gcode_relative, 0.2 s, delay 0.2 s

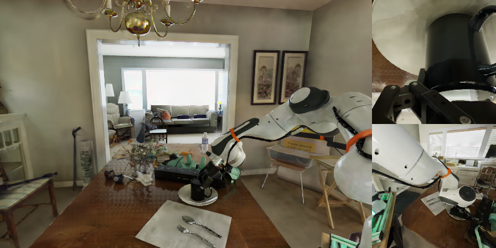R 668 -231 70, 45 42 -79, -68 73 -1, 82. Camera 159 543 592, 60 -78 -18, -79 -61 1

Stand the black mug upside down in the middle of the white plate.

G91 G1 X0.0 Y0.0 Z0.0 A0.0 B-0.2 C-0.1 S42.3
